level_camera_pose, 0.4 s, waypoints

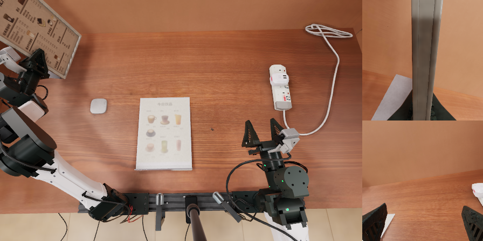R 239 585 176, -16 2 99, 96 23 15, 86. L -509 589 440, 13 2 99, 92 -36 -11, 9. Camera 777, -1 95 30, 100 1 0
R560646294484502599596523515086 L373647360513502599592464489009

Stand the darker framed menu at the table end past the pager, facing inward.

L361656362499498600594465500000
